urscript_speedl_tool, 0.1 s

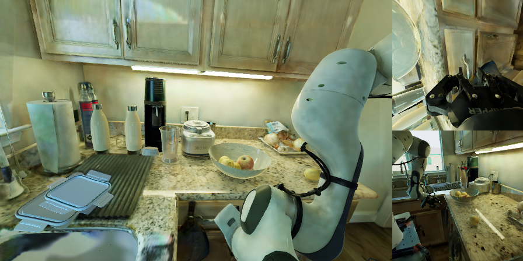R 150 482 435, 0 60 80, -3 80 -60, 38. Camera 427, 2 31 95, 100 -7 0

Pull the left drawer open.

speedl(in_tool([-0.058, 0.040, 0.072, 0.15, -0.12, -0.12]), a=5)
rq_move(139)
